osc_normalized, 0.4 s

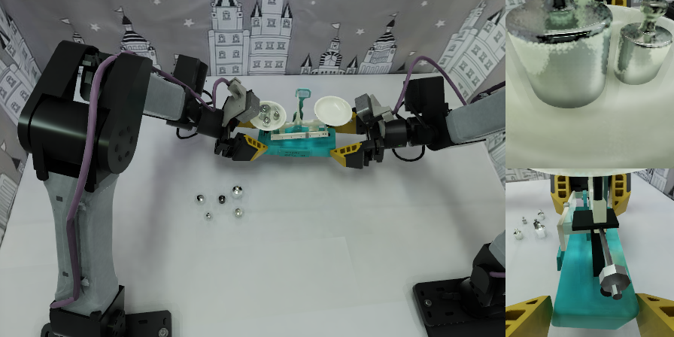R 320 -123 72, 14 95 -29, 99 -15 0, 56. L 342 24 71, -15 -93 -32, -99 15 3, 56. Camera -79 124 653, 51 -11 -85, -11 -99 6

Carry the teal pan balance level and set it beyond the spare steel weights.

[0.044, 0.277, -0.004, -0.004, 0.009, 0.069, 0.09, -0.001, 0.279, 0.000, -0.001, 0.011, 0.067, 0.08]
